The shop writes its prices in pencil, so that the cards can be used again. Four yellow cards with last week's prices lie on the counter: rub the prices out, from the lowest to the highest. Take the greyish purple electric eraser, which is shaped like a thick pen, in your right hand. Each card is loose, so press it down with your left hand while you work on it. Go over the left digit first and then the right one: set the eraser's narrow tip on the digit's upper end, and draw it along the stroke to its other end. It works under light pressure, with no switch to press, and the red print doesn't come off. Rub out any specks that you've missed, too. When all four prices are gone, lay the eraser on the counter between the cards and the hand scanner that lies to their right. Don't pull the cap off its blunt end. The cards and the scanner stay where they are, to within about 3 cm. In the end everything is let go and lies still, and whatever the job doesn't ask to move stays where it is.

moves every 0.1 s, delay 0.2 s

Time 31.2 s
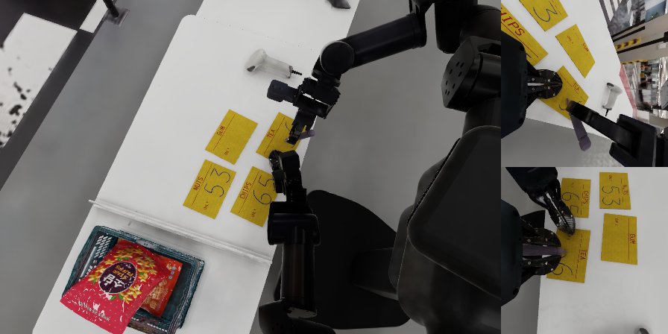C574 R535749351485598486535518592021e611643376 L519754339480561577597501525000e527673214

R519502492 L502503498
R516502485 L502503498
R508502480 L502503498
R501502478 L502503498
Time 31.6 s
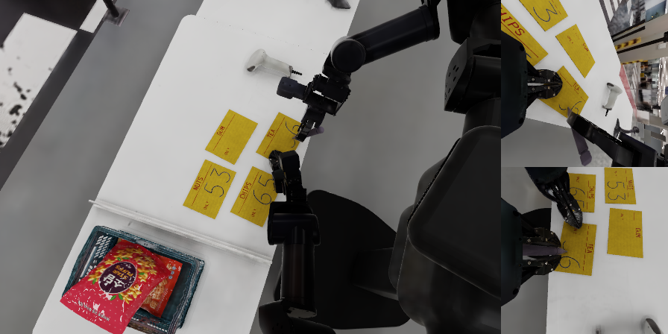C574 R541749352485598488536517592021e615639378 L519754339480561577597501525000e527673214

R492502479 L502503498
R486502480 L502503498
R490495494 L502503498
R495489505 L502503498
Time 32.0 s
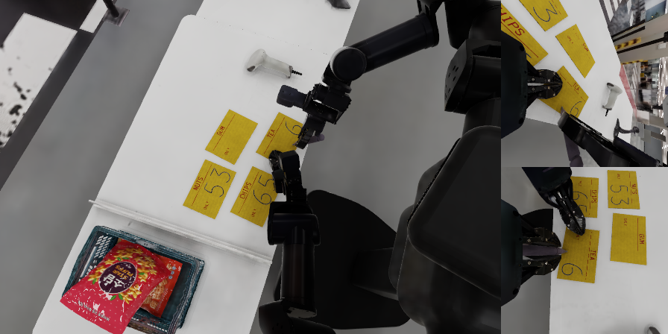C574 R540749346485598489535516592021e615641376 L519754339480561577597501525000e527673214

R496490525 L502503498
R494494535 L502503498
R494497540 L502503498
R495497529 L502503498
